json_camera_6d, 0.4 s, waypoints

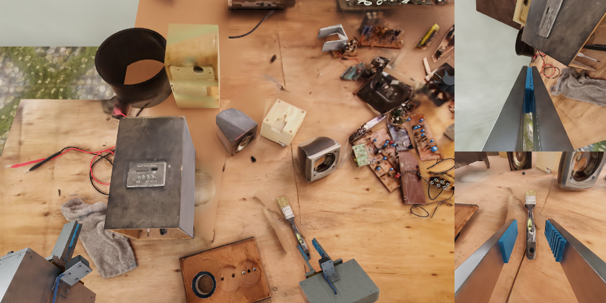R 209 249 721, -29 -49 82, 93 -33 13, 37. L -262 133 468, -13 -60 79, 33 73 60, 0. Base. Camera 803, -1 -39 -92
{"right": {"position": [0.209, 0.249, 0.721], "rotation": [-0.204, -0.805, -0.557, 0.935, -0.330, 0.134], "gripper": 0.037}, "left": {"position": [-0.262, 0.133, 0.468], "rotation": [0.936, -0.337, -0.104, 0.329, 0.729, 0.600], "gripper": 0.000}, "base": [0.000, 0.000, 0.000]}

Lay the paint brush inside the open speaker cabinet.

{"right": {"position": [0.208, 0.259, 0.743], "rotation": [-0.204, -0.805, -0.557, 0.935, -0.330, 0.134], "gripper": 0.038}, "left": {"position": [-0.262, 0.133, 0.468], "rotation": [0.936, -0.336, -0.104, 0.328, 0.729, 0.600], "gripper": 0.000}, "base": [0.000, 0.000, 0.000]}
